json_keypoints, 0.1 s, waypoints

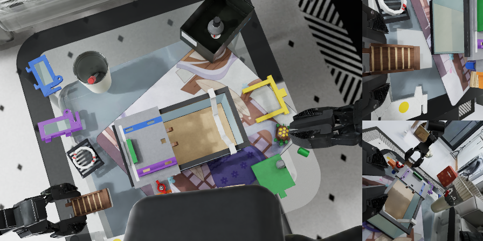R 218 -256 297, 29 83 -47, 64 -53 -55, 16. L 238 240 47, -3 -69 -72, -100 4 1, 48. Camera 130 16 1174, 20 -7 -98, -33 -94 0
{"right": {"points": [183.2, -356.2, 353.2, 206.2, -246.6, 306.6, 229.2, -265.6, 287.0]}, "left": {"points": [242.1, 323.2, 132.9, 204.2, 241.3, 46.9, 272.1, 238.8, 46.2]}}

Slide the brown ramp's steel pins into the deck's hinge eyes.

{"right": {"points": [184.4, -356.3, 352.4, 205.8, -246.0, 306.4, 229.2, -265.2, 285.8]}, "left": {"points": [243.5, 322.8, 135.4, 229.2, 240.5, 48.5, 252.7, 239.9, 48.3]}}
